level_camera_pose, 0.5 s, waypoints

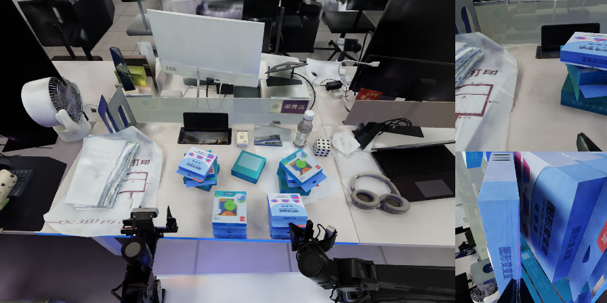R 189 720 281, -28 40 87, -3 90 -42, 2. L -255 716 340, -6 15 99, 100 7 5, 88. Camera 858, -1 77 63, 100 2 0
R547680320472540587497590458002 L436679335494515599600507505088

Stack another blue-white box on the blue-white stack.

R548685319475541588497590457000
